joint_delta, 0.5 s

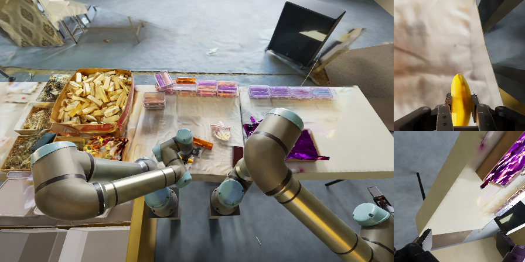R joints -42 -90 105 -101 -39 -65, -56 -745 313, 62 -48 -62, 78 50 39, 87. L joints 30 -117 152 -126 -90 -131, 230 41 51, 0 1 -100, -95 32 0, 28. Camera -161 1 1050, 51 -3 -86, -3 -100 1

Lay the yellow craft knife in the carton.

L560544434521500544472
